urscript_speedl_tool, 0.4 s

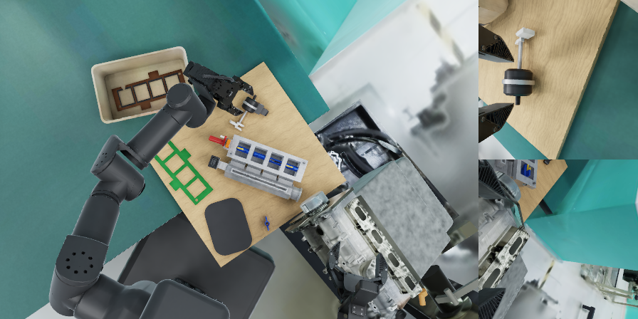R 328 1261 -170, 24 57 79, 96 -2 -27, 108. L 14 1450 250, 45 89 -11, 50 -15 85, 58. Camera 1532, 0 100 5, 100 0 0

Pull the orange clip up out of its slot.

speedl(in_tool([0.000, 0.000, 0.000, 0.00, 0.00, 0.00]), a=5) # right
rq_move(0) # right
speedl(in_tool([-0.086, -0.042, -0.100, -0.01, 0.44, 0.45]), a=5) # left
rq_move(171) # left
